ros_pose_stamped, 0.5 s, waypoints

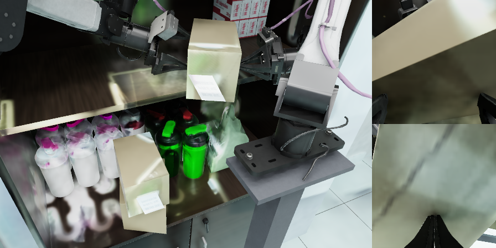R 255 -362 508, 45 88 -17, 32 -33 -89, 0. L 344 -249 523, -29 -91 -31, -77 41 -49, 85. Camera -287 29 830, 72 -33 -61, -40 -92 3
right_pose: {position: {x: 0.2547, y: -0.3617, z: 0.5078}, orientation: {x: -0.764, y: 0.011, z: -0.288, w: 0.577}}
right_gripper: {position: 0.0000}
left_pose: {position: {x: 0.3441, y: -0.2493, z: 0.5228}, orientation: {x: 0.284, y: -0.757, z: 0.461, w: 0.365}}
left_gripper: {position: 0.0850}

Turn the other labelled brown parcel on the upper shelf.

right_pose: {position: {x: 0.2482, y: -0.3537, z: 0.4933}, orientation: {x: -0.773, y: -0.024, z: -0.290, w: 0.563}}
left_pose: {position: {x: 0.3295, y: -0.2586, z: 0.5156}, orientation: {x: 0.278, y: -0.776, z: 0.434, w: 0.364}}
left_gripper: {position: 0.0845}
